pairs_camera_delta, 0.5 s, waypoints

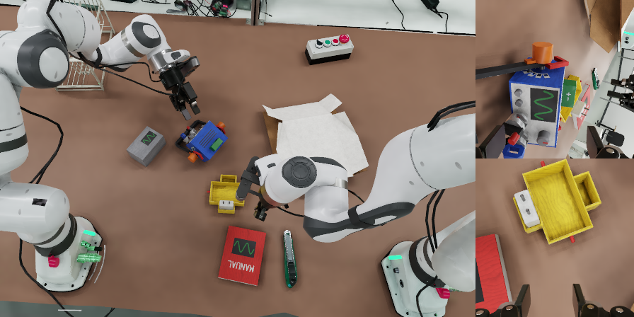R 72 133 1046, -17 30 94, 40 -85 34, 46. L -152 -143 1175, 47 88 12, 47 -13 -87, 81. Camera 1110, 1 -43 -90

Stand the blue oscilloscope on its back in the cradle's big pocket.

R: position x=-28 y=-46 z=+12 rotation rx=+5.3 ry=-7.9 rz=-16.0 grip=+1 | L: position x=-6 y=-10 z=+25 rotation rx=+0.1 ry=+5.7 rz=-1.9 grip=+1
